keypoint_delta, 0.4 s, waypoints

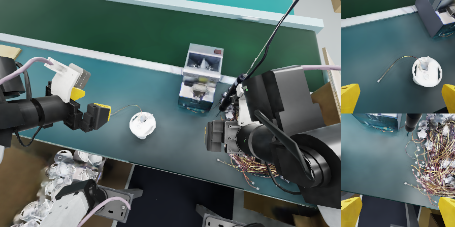R 148 377 111, -1 93 36, 100 2 -3, 89. L -208 382 208, 42 70 57, 84 -8 -53, 94. Camera 596, 0 91 41, 100 1 0

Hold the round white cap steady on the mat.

R438530521511501501497499495 L493547486529466479559466517
